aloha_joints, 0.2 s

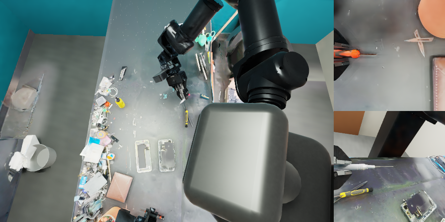R joints 76 -111 -25 -105 -53 3 68, 186 -287 154, -61 58 -54, 73 14 -67, 9. L joints -40 76 -96 -122 116 21 51, 175 282 18, 0 0 -100, 0 -100 0, 21. Camera 178 26 897, 9 -28 -96, -95 -30 0
[-0.696, 1.321, -1.677, -2.130, 2.025, 0.368, 0.885, 0.20, 1.318, -1.946, -0.436, -1.831, -0.927, 0.044, 1.195, 0.09]

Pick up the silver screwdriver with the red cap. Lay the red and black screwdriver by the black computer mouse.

[-0.699, 1.328, -1.675, -2.141, 2.029, 0.369, 0.891, 0.20, 1.337, -1.970, -0.451, -1.847, -0.975, 0.071, 1.163, 0.00]
